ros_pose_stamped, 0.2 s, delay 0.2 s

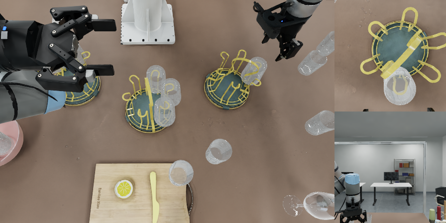R 594 -65 539, 1 100 0, 100 -1 -1, 88. L 372 410 253, -1 8 -100, -95 -31 -2, 79. Camera 834 -16 815, -40 9 -91, 7 100 7
right_pose: {position: {x: 0.5945, y: -0.0648, z: 0.5390}, orientation: {x: -0.504, y: -0.497, z: -0.499, w: 0.500}}
right_gripper: {position: 0.0876}
left_pose: {position: {x: 0.3720, y: 0.4099, z: 0.2527}, orientation: {x: -0.809, y: 0.586, z: 0.027, w: 0.033}}
left_gripper: {position: 0.0793}

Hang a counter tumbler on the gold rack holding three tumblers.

right_pose: {position: {x: 0.5944, y: -0.0651, z: 0.5388}, orientation: {x: -0.504, y: -0.497, z: -0.499, w: 0.499}}
left_pose: {position: {x: 0.4853, y: 0.5050, z: 0.1868}, orientation: {x: -0.942, y: 0.333, z: 0.018, w: 0.041}}
left_gripper: {position: 0.0786}
